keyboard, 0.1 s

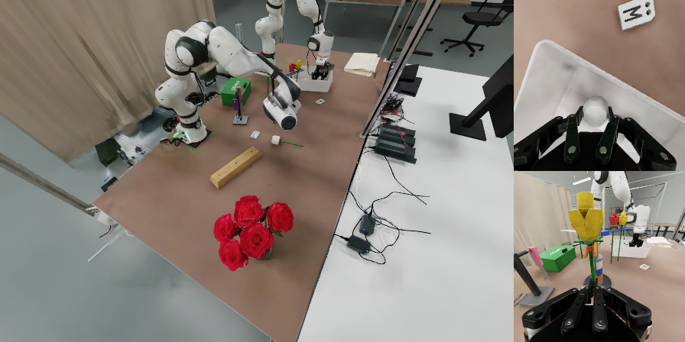R 119 679 998, 1 36 93, 100 0 -1, 6. L 470 843 1524, 2 100 3, -95 3 -30, 54. Camera 882, -4 80 60, 100 5 0

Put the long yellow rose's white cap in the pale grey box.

R> x6 L> x34
